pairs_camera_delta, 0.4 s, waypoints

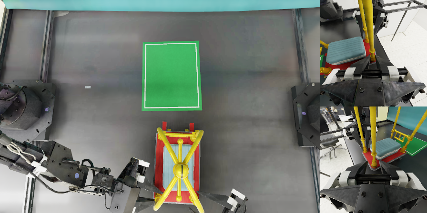R 95 244 547, -78 -39 48, 53 -83 18, 38. L -6 235 559, 85 36 39, -30 93 -22, 15. Camera 680, -4 -23 -97

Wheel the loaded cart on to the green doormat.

R: position x=-3 y=-1 z=+8 rotation rx=+0.4 ry=+0.4 rz=+0.5 grip=-1 | L: position x=+0 y=+0 z=+0 rotation rx=+0.0 ry=+0.0 rz=+0.1 grip=-15
